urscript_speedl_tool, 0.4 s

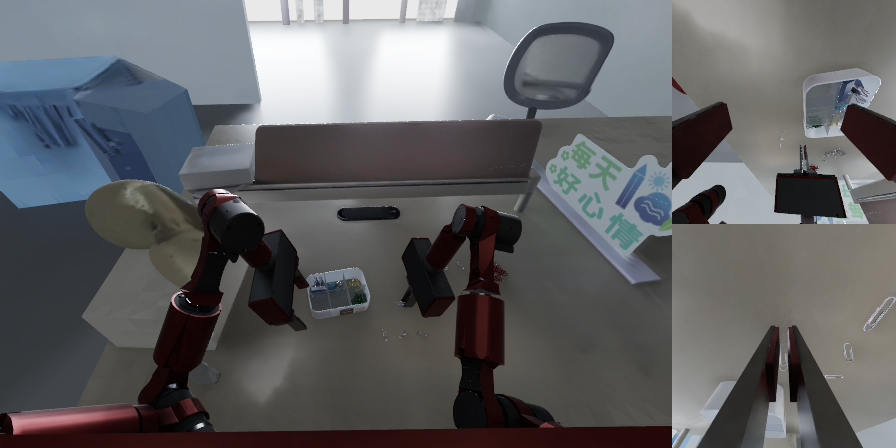R 172 689 422, -20 98 2, 14 5 -99, 7. L -80 589 355, 34 94 0, -1 0 100, 92. Base. Head 0 45. Camera 717, -1 71 71, 100 1 0

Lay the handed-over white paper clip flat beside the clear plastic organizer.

speedl(in_tool([-0.242, 0.129, -0.002, -0.02, -0.35, 0.35]), a=5) # right
rq_move(250) # right
speedl(in_tool([0.000, 0.000, 0.000, 0.00, 0.00, 0.00]), a=5) # left
rq_move(3) # left
set_base([0.000, 0.000, 0.000])
set_head([0.00, 0.00])
